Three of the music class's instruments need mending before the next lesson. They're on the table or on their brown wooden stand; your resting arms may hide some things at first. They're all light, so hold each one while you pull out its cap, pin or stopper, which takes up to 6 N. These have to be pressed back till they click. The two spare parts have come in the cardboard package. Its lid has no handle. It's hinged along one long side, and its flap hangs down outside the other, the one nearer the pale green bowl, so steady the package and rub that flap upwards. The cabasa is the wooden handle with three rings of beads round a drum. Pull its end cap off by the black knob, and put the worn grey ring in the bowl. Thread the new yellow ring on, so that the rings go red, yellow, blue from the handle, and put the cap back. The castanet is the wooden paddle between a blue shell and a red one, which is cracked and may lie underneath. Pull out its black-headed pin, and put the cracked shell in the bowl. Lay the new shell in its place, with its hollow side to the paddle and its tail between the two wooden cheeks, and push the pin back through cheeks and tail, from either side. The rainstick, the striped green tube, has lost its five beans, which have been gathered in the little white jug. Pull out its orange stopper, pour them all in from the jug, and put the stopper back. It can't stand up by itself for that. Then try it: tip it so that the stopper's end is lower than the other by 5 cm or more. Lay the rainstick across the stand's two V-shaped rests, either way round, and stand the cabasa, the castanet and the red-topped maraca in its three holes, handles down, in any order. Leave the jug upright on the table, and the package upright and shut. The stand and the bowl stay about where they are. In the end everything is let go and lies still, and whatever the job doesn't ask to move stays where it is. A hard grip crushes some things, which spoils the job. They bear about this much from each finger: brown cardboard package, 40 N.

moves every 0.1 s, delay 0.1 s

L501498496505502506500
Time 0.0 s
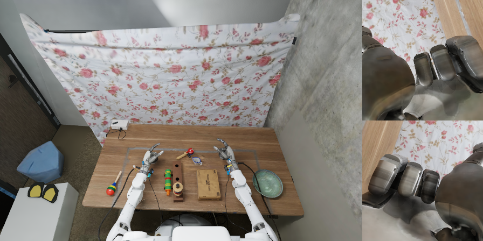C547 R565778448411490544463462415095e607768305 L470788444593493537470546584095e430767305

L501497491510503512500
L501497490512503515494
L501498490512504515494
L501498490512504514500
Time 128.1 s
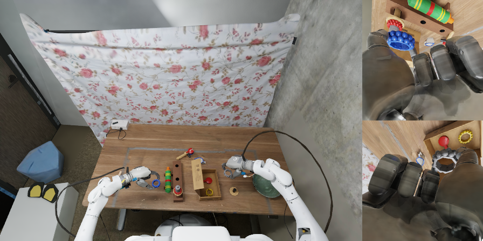C547 R578766390502600501544500410044e641733292 L465778378545588486534498594048e402744276

R525507502499503500490
R531509503500503499490
R539510505500505499490
R525507502499503500490
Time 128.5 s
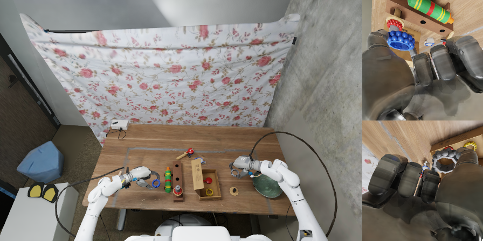C547 R590768392503600501540500408044e641734290 L465778378545588486534498594048e402744276

R525508502499503500490
R530510503499503500490
R538512505499505500490
R525508503500503500490
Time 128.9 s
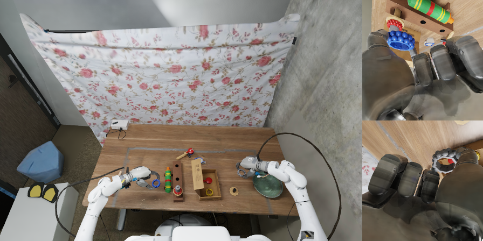C547 R601771393503600501536499407044e641734289 L465778378545588486534498594048e402744276

R524509502500503499490
R529511503500504499490
R537514504499505500490
R524510502499503500490
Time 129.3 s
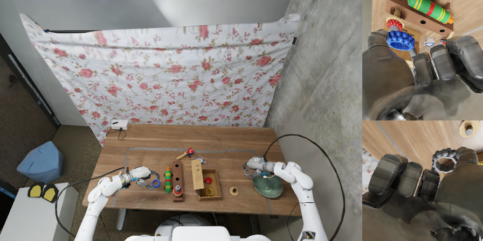C547 R612775395504600501532499405044e641735288 L465778378545588486534498594048e402744276

R524510502500503500490
R528512503500503499490
R536516504499505499490
R523510503500504500490
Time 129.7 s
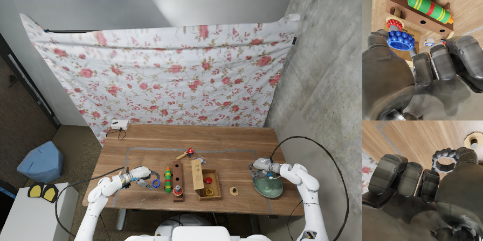C547 R622779396505600501528499404044e641735289 L465778378545588486534498594048e402744276

R523510503500504500490
R527514504500504500490
R534519504499505499490
R521512502500503500490
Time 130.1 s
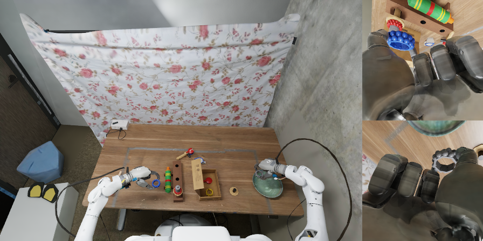C547 R633784397506600500523499403044e641735291 L465778378545588486534498594048e402744276

R520512502500504500490
R525518503500505499490
R531523503499506499490
R518514502500503500490
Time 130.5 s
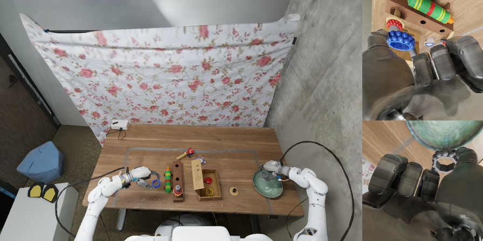C547 R643791399507600500517499401044e640736293 L465778378545588486534498594048e402744276

R517516503500504500490
R520522503500506500490
R524530502499507500490
R514518502500504500490
